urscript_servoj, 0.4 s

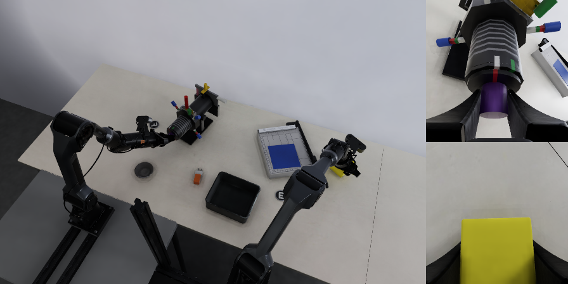R joints -16 143 -116 -11 40 20, 543 -521 38, 41 -26 -87, -53 -85 1, 60. L joints -3 102 -30 42 -43 -55, 373 162 101, 70 -52 -50, -22 -81 54, 28. Camera -275 -278 1154, 54 21 -82, 36 -93 0
servoj([-0.2878, 2.5027, -2.0177, -0.1927, 0.6956, 0.3433]) # right
rq_move(101) # right
servoj([-0.0497, 1.7878, -0.5259, 0.7344, -0.7541, -0.9574]) # left
rq_move(184) # left

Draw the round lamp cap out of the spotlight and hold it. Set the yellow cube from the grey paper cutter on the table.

servoj([-0.2853, 2.5021, -2.0097, -0.1912, 0.6831, 0.3385]) # right
rq_move(206) # right
servoj([-0.0496, 1.7879, -0.5259, 0.7345, -0.7546, -0.9587]) # left
rq_move(255) # left
